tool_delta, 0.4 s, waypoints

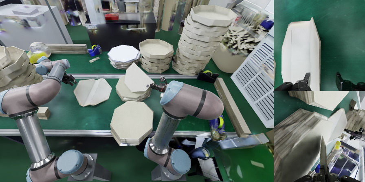R 109 794 709, -84 33 42, -48 -82 -31, 3. L -601 849 781, 53 85 -6, -84 53 10, 52. Camera 970, 1 77 63, 100 -1 0

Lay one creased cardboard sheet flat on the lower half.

R502496502500500500497 L500500500
